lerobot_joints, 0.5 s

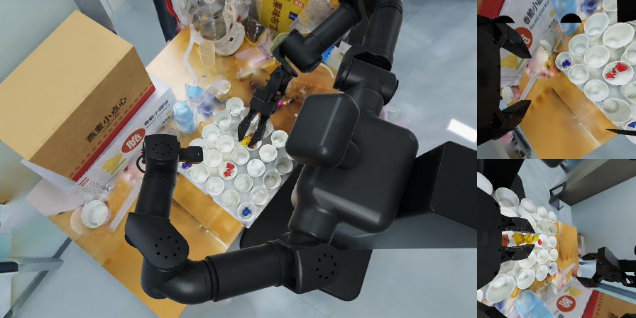R joints -7 -87 37 -145 -55 19 20, 260 -72 143, 10 78 -61, 98 -19 -9, 33. L joints -125 32 -136 -110 4 12 -61, 475 166 154, 27 16 -95, -50 86 0, 108. Camera 135 281 1184, 11 -26 -96, -91 -41 0
{"right_j1.pos": -6.5, "right_j2.pos": -87.3, "right_j3.pos": 36.7, "right_j4.pos": -144.8, "right_j5.pos": -54.6, "right_j6.pos": 19.4, "right_j7.pos": 20.2, "right_grip.pos": 30, "left_j1.pos": -124.5, "left_j2.pos": 32.4, "left_j3.pos": -135.6, "left_j4.pos": -110.1, "left_j5.pos": 4.5, "left_j6.pos": 12.4, "left_j7.pos": -61.3, "left_grip.pos": 100}

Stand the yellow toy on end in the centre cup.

{"right_j1.pos": -4.2, "right_j2.pos": -71.2, "right_j3.pos": 41.7, "right_j4.pos": -128.6, "right_j5.pos": -35.9, "right_j6.pos": 2.8, "right_j7.pos": 35.7, "right_grip.pos": 0, "left_j1.pos": -124.5, "left_j2.pos": 32.4, "left_j3.pos": -135.6, "left_j4.pos": -110.1, "left_j5.pos": 4.5, "left_j6.pos": 12.4, "left_j7.pos": -61.3, "left_grip.pos": 100}
